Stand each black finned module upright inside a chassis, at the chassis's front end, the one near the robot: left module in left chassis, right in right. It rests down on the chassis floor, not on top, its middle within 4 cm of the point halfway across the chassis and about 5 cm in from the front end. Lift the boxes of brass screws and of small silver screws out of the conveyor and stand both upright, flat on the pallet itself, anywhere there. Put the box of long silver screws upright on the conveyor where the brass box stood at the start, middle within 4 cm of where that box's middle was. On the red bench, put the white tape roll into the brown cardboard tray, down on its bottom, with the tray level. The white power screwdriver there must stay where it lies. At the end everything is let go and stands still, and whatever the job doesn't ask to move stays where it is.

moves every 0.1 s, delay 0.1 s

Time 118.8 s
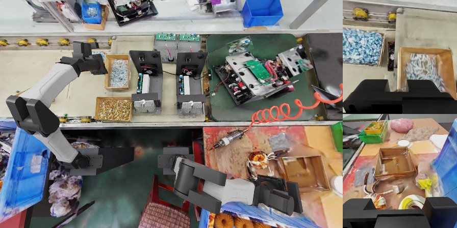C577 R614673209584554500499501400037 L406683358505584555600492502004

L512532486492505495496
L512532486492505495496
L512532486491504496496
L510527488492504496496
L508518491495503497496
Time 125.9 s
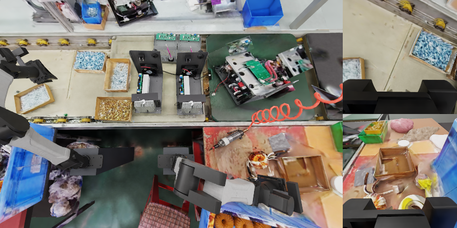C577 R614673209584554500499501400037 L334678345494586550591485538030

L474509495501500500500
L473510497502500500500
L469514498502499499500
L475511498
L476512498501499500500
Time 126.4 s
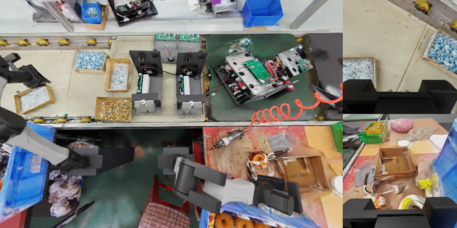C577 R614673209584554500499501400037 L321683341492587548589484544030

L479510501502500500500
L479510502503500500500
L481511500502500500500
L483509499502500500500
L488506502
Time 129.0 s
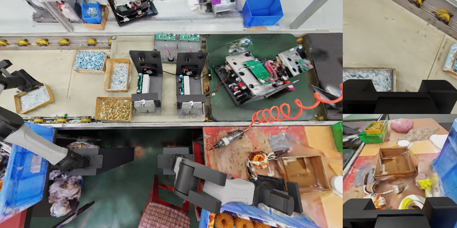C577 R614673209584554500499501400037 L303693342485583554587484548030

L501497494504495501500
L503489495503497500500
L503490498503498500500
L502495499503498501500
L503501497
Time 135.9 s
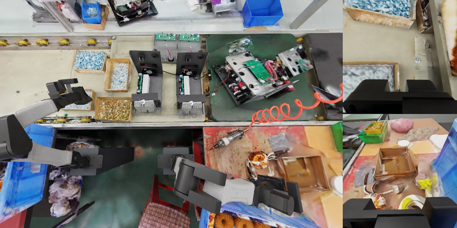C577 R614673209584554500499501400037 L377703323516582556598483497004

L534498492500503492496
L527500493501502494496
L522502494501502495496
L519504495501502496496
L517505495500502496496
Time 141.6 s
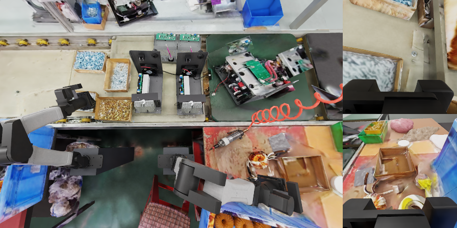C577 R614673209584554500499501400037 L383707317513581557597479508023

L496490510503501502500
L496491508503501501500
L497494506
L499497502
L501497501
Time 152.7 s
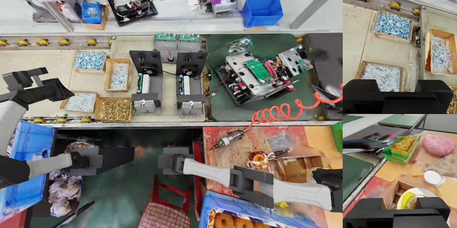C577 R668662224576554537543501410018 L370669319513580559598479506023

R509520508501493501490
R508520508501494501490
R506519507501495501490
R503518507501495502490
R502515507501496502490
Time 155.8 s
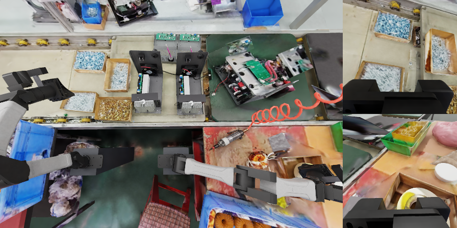C577 R672683226573555542548502413017 L370669319513580559598479506023

R496506501
R497504501
R496505501
R497504501
R496507501
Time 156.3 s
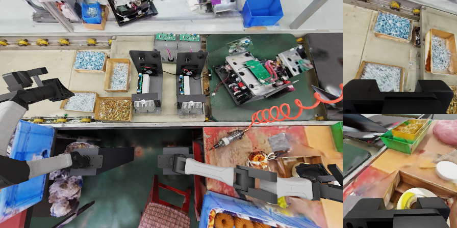C577 R671686226573554542548502413017 L370669319513580559598479506023

R497505501
R496504501
R495504501
R495504501
R495504501
R495504501
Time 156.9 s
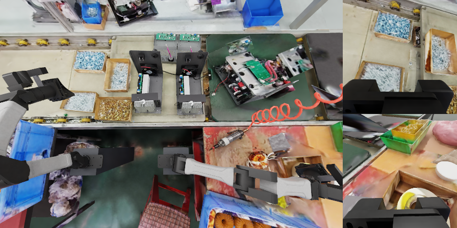C577 R672687226573554542549501413017 L370669319513580559598479506023

R495504501
R495504501
R496504501
R497504500
R498503500
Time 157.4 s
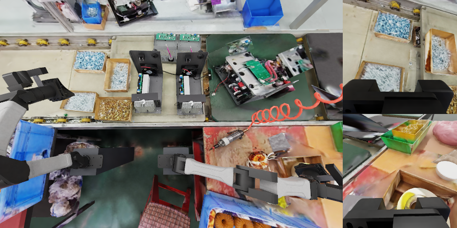C577 R671687226573553542549501413017 L370669319513580559598479506023

R498503500
R499503500
R499503500
R499503500
R499503500
R499503500
R499503500
R499502500
R499502500
R499502500
R499502500
R499502500500500501525
R499502500500500501525
R500502500500500500523
R505496499
R505495499499500497500
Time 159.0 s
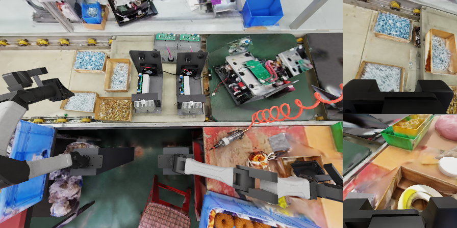C577 R669689227572556542549504413043 L370669319513580559598479506023

R504495499
R504496499
R504496499
R503497499
R503497499
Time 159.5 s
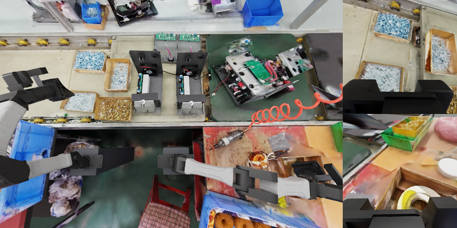C577 R670688227572555542549503413042 L370669319513580559598479506023

R502497500
R502497499
R502497499
R502498500
R502497500
R501498500
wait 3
R501497500
R501493500
R502483501
R501477502
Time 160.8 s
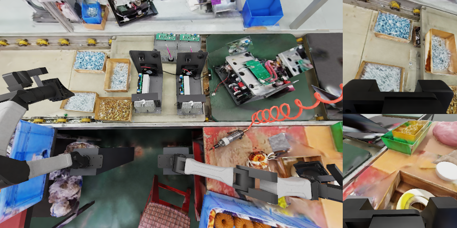C577 R671685226573554542549502413042 L370669319513580559598479506023

R500467502
R499460502
R494454502
R491447501
R492453500
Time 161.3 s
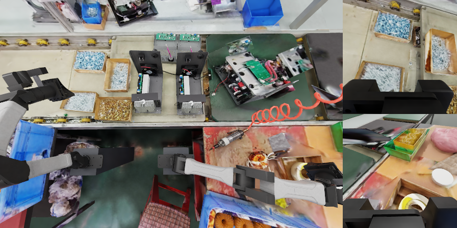C577 R670671227572555542549503413042 L370669319513580559598479506023

R494460499
R495477499
R497491499
R496501499
R497502499
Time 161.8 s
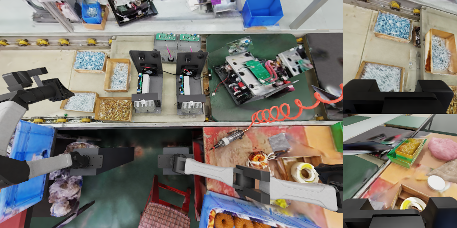C577 R669658227574553542549501413042 L370669319513580559598479506023

R497502499
R497502499
R497502499
R498501499
R498501500
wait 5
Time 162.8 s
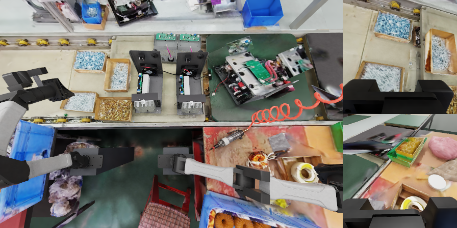C577 R668659227573554542549502413042 L370669319513580559598479506023

hold
R500497500
R500497500
R500496500
R500496500
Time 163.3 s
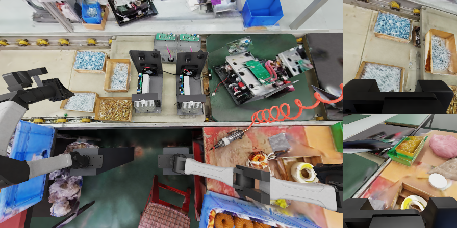C577 R668660227572555542549503413042 L370669319513580559598479506023

R500496500
R500496500
R500497500
R500497500
R500497500
R501496500
R501497500
R501496500
R501497500
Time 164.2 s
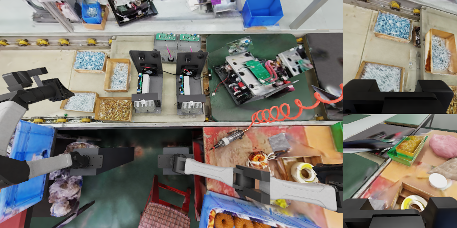C577 R668660227572555542549503413042 L370669319513580559598479506023

done
